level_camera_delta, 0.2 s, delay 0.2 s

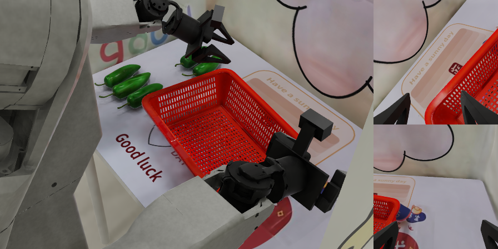R 225 601 525, 71 38 59, 65 -2 -76, 89. L 97 671 941, 85 53 0, -21 33 -92, 55. Base. Head 0 61. Camera 870, 0 70 72, 100 0 0

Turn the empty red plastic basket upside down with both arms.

R500500500500500500500 L523522492513531525501 B500500500
